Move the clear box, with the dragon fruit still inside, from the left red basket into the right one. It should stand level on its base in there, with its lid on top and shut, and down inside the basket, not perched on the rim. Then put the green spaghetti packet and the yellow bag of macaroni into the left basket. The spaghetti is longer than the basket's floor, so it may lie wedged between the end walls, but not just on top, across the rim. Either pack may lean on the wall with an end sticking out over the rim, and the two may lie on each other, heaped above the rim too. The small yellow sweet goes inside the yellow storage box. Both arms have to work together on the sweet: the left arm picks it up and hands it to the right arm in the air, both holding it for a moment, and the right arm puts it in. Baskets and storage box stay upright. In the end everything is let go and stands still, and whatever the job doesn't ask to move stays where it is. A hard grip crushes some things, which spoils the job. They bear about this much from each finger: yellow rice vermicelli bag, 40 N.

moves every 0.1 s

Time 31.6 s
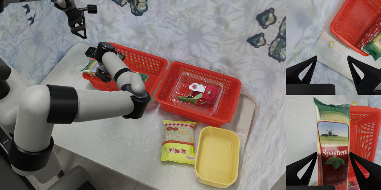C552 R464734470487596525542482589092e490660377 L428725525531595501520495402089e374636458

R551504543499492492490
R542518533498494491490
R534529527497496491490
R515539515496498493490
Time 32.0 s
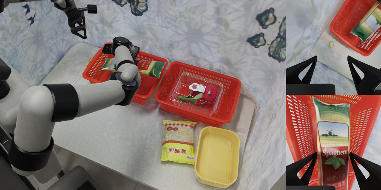C552 R481742483498598522532480593092e481661388 L428725525531595501520495402089e374636458

R501544506497499495490
R496539502498499497490
R500531501499500497490
R503520501
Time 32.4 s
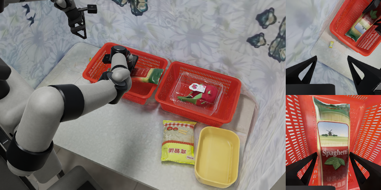C552 R480756484502598518530482594092e474668393 L428725525531595501520495402089e374636458

R503515502
R502508501
R502503500
R504502499
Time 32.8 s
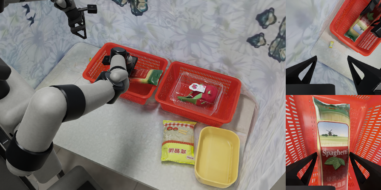C552 R480758485502598518530482594092e472669395 L428725525531595501520495402089e374636458

R505503498
R506503498
R505502498
R505502499
R504501499
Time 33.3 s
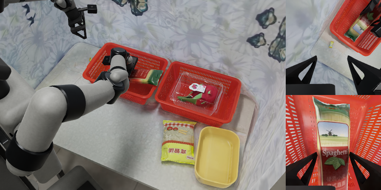C552 R480759485503598519530481593092e472669395 L428725525531595501520495402089e374636458

R503501499
R502501499
R502501499
R501502499501500500509
R501504500503499499500
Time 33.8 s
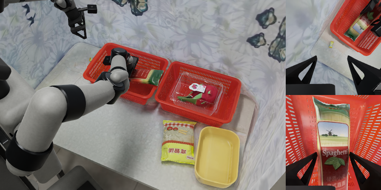C552 R481759485503598520530480593092e472670394 L428725525531595501520495402089e374636458

R501506499504498498500
R500507498505498498500
R499507497506497498500
R501509496506498497500
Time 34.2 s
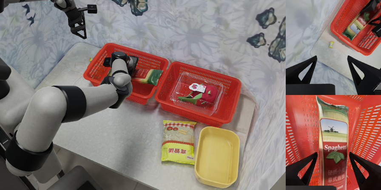C552 R482759486506596529526470592090e475671392 L428725525531595501520495402089e374636458

R501509495505498497500
R499508496505498498500
R499507496503498499500
R500507495502499499500
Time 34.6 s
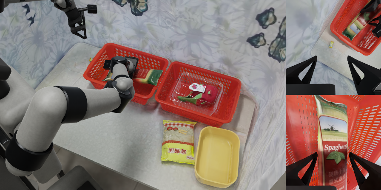C552 R483760487509592538523461589090e477673389 L428725525531595501520495402089e374636458

R498506495
R496506495
R497505496
R497505496
R497506496
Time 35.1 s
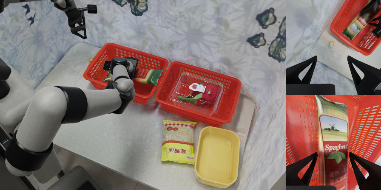C552 R483760486509592539522460589090e478673388 L428725525531595501520495402089e374636458

R498505496
R498503498
R499502498
R499502498
R499502499
R499502499
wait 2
R498497498
R498492497
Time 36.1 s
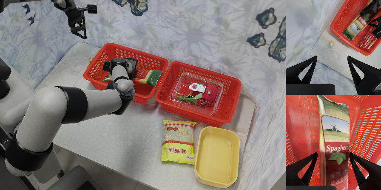C552 R482761486509592539522460589090e478674388 L428725525531595501520495402089e374636458

R499484495
R502476495
R505466496
R505461496
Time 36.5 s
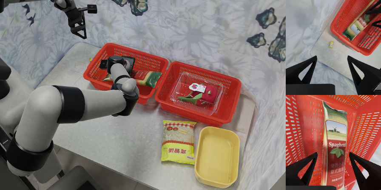C552 R479753482507592538522462590090e483669383 L428725525531595501520495402089e374636458

R505456496
R504453494
R510454481
R517455470502500498500
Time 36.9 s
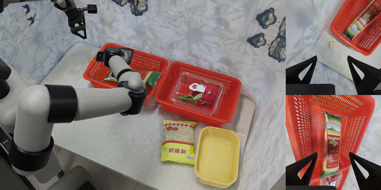C552 R478737477506592539521461590090e490659376 L428725525531595501520495402089e374636458

R530466456505501497500
R537474450509502496500
R542486445512502495500
R542493444514501495500
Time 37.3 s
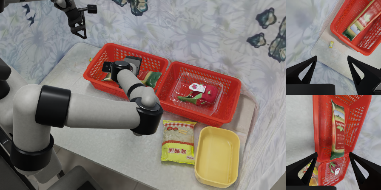C552 R489730456509586550520450584090e499650354 L428725525531595501520495402089e374636458

R541496444514500495500
R542496445515501495500
R540498444515501495500
R539498444515500495500
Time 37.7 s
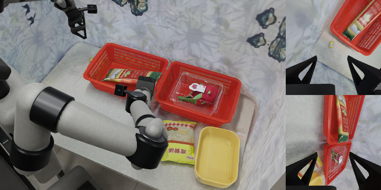C552 R503730434513574566516433572090e500645330 L428725525531595501520495402089e374636458

R538498444514500495500
R537498444514500495500
R537502443512500496500
R537507442511500496500
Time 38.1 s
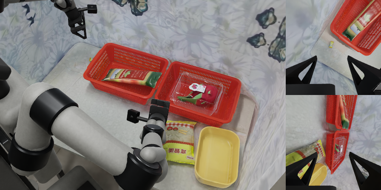C552 R517731412515559579513420558090e496643315 L428725525531595501520495402089e374636458

R534513444508499496500e493507478
R531519446506498497500e497513483
R527528450501497499493
R522538452496496500493
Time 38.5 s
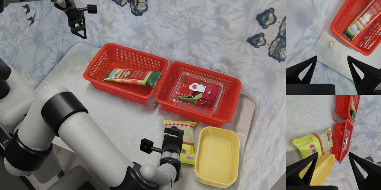C552 R528742390513556582509417555085e495648309 L428725525531595501520495402089e374636458

R516539466494496500493
R509543471491496501500
R501534483492496502500
R504517498495497500500
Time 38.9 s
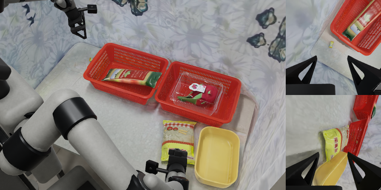C552 R531758379508565575509424565080e496656309 L428725525531595501520495402089e374636458

R506502506e500508497
R507497505e499504495
R502498500
R499501497
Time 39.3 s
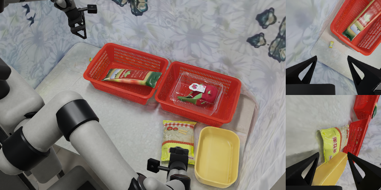C552 R532758380508565575507424565080e496658308 L428725525531595501520495402089e374636458

R501498500
R503497501
R503497501
R502497502
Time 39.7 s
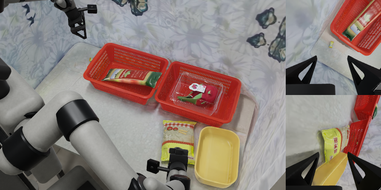C552 R532758380508566575507425565080e496658308 L428725525531595501520495402089e374636458

R501498501
R502498501
R502498501
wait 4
R503503503504500500500
R505506507507500500500
R503510510510500499500
R495515510511499500500
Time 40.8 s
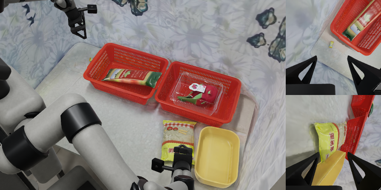C552 R537757385510557582503418557080e495666308 L428725525531595501520495402089e374636458

R489518506510500502500
R484525499508500504500
R487517507509500503500
R490511513509500502500
